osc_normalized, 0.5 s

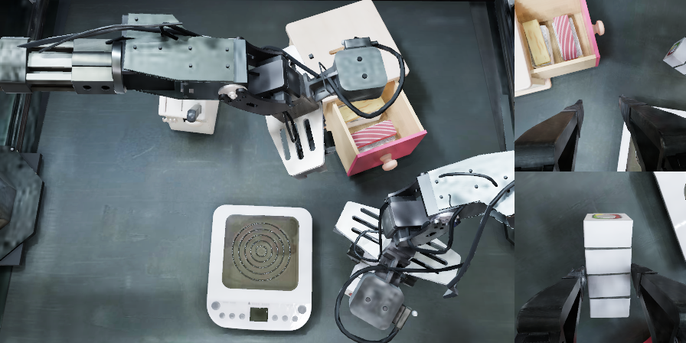R -96 -145 84, -17 11 -98, 46 89 2, 37. L 52 -67 189, 8 -51 -86, -98 -19 2, 32. Camera -209 11 777, 34 1 -94, 1 -100 -1

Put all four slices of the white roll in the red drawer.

[0.405, -0.047, 0.356, -0.078, -0.054, -0.346, 1.00, -0.381, 0.539, 0.084, 0.011, -0.021, -0.229, -0.02]
